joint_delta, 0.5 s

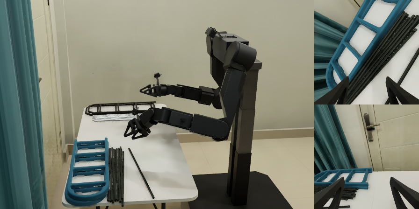R joints 5 6 -1 -109 -21 11 14, 438 -179 282, 97 25 4, 25 -95 -20, 76. L joints 23 -23 -19 87 -2 -32 -48, 533 208 178, 71 -13 -69, -62 -57 -53, 59. Camera 560 1785 917, -10 -93 -34, -99 10 0

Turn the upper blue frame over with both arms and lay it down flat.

R482509531586462611321486 L728537264171306357660477
